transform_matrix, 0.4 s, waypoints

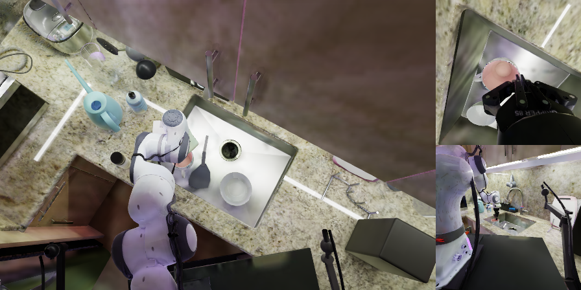R 692 -38 -25, -5 2 -100, 97 -22 -5, 6. Camera 344 -139 1372, 23 -3 -97, -17 -99 0
matrix: 0.218 0.975 -0.048 0.692 0.976 -0.218 0.015 -0.038 0.004 -0.050 -0.999 -0.025; gripper: 0.006

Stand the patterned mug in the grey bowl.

matrix: -0.234 0.964 -0.126 0.605 0.972 0.233 -0.021 -0.136 0.009 -0.127 -0.992 0.024; gripper: 0.000
